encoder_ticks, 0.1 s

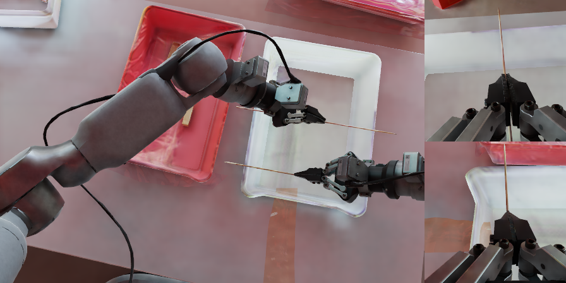R joints -52 32 -2 86 26 10 -70, 351 -170 79, -2 83 -56, 100 2 0, 1. L joints 29 -80 17 -71 -4 18 55, 471 -197 81, 2 -83 -55, -100 -3 0, 1. Camera 137 -40 1004, 26 5 -97, 21 -98 0
1460,2417,2031,3027,2339,2158,1254,1,2378,1141,2240,1240,2003,2248,2672,1

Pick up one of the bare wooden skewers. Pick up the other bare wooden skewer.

1461,2426,2026,3020,2331,2161,1259,0,2375,1139,2247,1253,2004,2243,2667,0
